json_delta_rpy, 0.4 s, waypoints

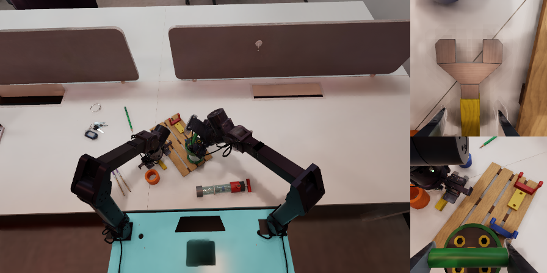R 310 14 175, 28 68 -68, 92 -38 0, 66. L 296 185 20, 15 10 -98, 65 -76 2, 49. Camera -112 -27 968, 48 0 -88, -3 -100 -1

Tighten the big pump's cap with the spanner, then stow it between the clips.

{"right": {"position": {"x": 1.4, "y": 0.4, "z": -13.1}, "rotation": {"roll": -0.7, "pitch": 0.5, "yaw": -0.2}, "grip": 0.35}, "left": {"position": {"x": 0.0, "y": 1.1, "z": -4.7}, "rotation": {"roll": 0.2, "pitch": 0.9, "yaw": -0.2}, "grip": 0.56}}
